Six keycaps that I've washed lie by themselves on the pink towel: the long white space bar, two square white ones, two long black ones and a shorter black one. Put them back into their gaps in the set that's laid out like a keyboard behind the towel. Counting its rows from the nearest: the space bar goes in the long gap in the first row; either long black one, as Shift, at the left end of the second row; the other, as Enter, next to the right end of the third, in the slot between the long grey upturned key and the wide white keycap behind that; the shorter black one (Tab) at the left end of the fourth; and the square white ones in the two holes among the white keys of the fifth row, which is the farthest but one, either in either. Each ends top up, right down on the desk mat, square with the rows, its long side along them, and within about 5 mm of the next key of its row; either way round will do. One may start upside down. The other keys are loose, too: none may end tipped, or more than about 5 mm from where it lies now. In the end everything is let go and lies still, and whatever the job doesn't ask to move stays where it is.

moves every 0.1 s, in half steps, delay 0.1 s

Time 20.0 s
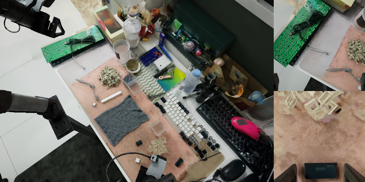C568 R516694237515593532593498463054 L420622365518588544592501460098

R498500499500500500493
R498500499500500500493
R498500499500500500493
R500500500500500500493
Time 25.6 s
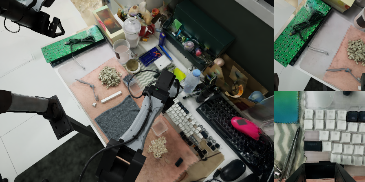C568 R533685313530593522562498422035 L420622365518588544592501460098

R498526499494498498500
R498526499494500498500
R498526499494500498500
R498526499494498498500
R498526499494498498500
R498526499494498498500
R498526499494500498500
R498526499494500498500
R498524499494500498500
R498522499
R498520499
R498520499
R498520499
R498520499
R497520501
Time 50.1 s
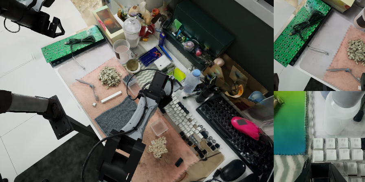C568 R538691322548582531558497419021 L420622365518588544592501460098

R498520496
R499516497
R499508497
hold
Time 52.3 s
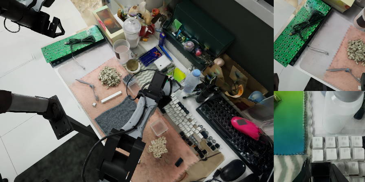C568 R538691321549582530557496418025 L420622365518588544592501460098

R523370414510548499500
R531398396510562499500
R534430376508572503500
R535456360503576507500
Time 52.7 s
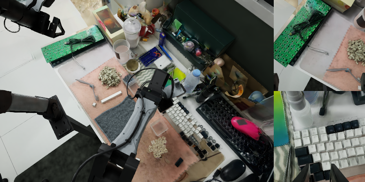C568 R538677309552584517539495408025 L420622365518588544592501460098

R532468358504578508500
R528468360507576507500
R525464361510576507500
R522464361510576507500
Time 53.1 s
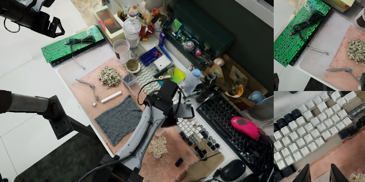C568 R542677286548588493502491400025 L420622365518588544592501460098

R520466360510576507500
R517472362512576508500
R514486366513574509500
R508500371515572510500
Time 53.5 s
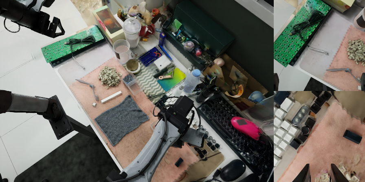C568 R545675263537590476464490407025 L420622365518588544592501460098

R500532395516568513500
R495554417516562513500
R490556453513542509500
R492554476511524505500
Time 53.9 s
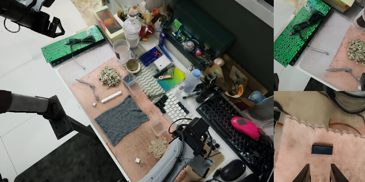C568 R547681246523593470436491424025 L420622365518588544592501460098

R489538488507512504500
R488524490503506507500
R492510490501506506500
R494508491502504504500
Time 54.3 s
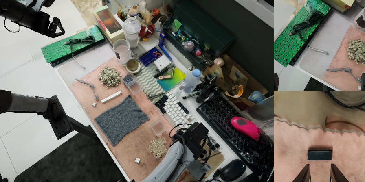C568 R546686245521593471431493428025 L420622365518588544592501460098

R496506492
R496504492
R496504492
R496506492
R496504492
R496504492
R496504492
R496504492
R496504492
R496504492
R497502493
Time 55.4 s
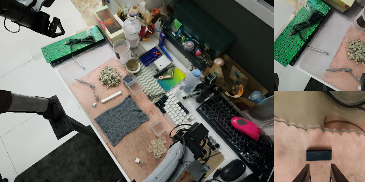C568 R546687245519594471430492429025 L420622365518588544592501460098

hold
hold
hold
R507508497501500498533
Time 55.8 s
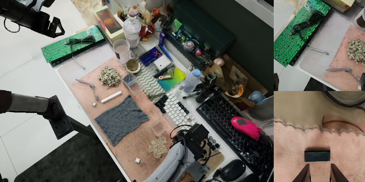C568 R546687244518594471430492429025 L420622365518588544592501460098

R515516495503500495533
R512516496502500497516
R503518495
R499520497500496500500
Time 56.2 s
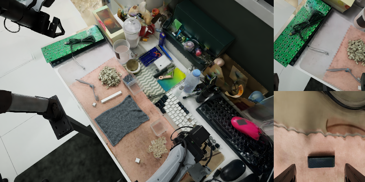C568 R548689244521594473429495430057 L420622365518588544592501460098

R498524496501496498500
R496524495
R497518498498496499500
R498516499
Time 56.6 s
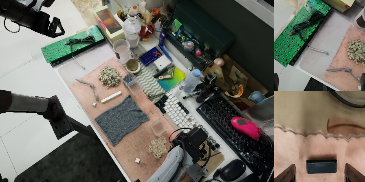C568 R548692244522594474429498430058 L420622365518588544592501460098

R498514499498496499500
R498510499
R498506499
hold
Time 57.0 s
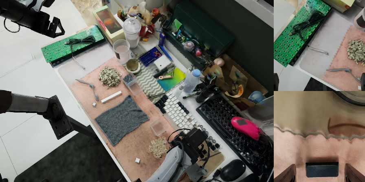C568 R548694244523594475429499430058 L420622365518588544592501460098

hold
hold
hold
R500502500498496499495
R500502500498498499495
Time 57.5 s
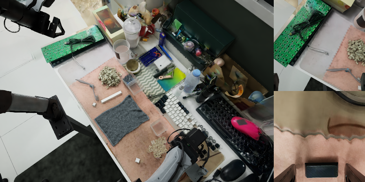C568 R548694244523594475429499429057 L420622365518588544592501460098

R499500497497498501493
R501498498498498499493
R501498498498498499493
R500498500498500499493
